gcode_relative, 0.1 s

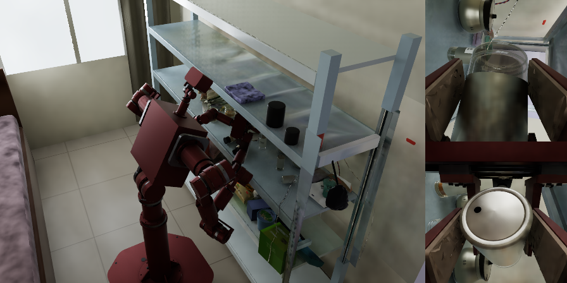R 571 -21 137, 76 65 0, 12 -14 98, 42. L 617 -21 137, 46 -87 -18, 11 -14 98, 42. Base. Camera -421 -1361 1245, 41 72 -56, 87 -50 0

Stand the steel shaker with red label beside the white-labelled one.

T1 G91 G1 X1.1 Y0.6 Z-0.3 A0.0 B0.7 C0.3 S26.7
T2 G91 G1 X0.4 Y0.4 Z-0.8 A0.1 B0.8 C0.5 S26.7
